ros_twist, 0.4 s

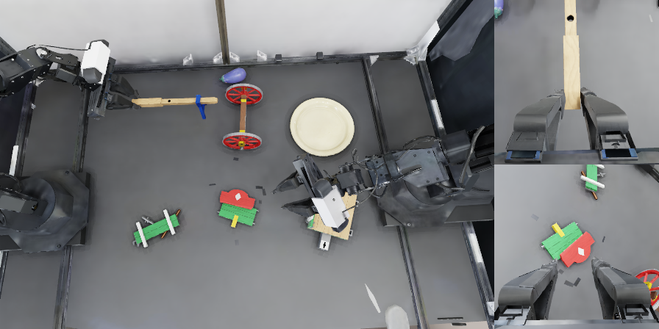R -31 -108 150, -8 80 -60, 79 41 45, 35. L 235 222 133, -8 -69 -72, -99 11 1, 16. Camera -162 -30 810, 31 -1 -95, -6 -100 -1

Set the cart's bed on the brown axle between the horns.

right_twist: {linear: {x: -0.106, y: -0.073, z: -0.031}, angular: {x: -0.40, y: -0.21, z: 0.47}}
right_gripper: {position: 0.036}
left_twist: {linear: {x: 0.000, y: 0.000, z: 0.000}, angular: {x: 0.00, y: 0.00, z: 0.00}}
left_gripper: {position: 0.000}
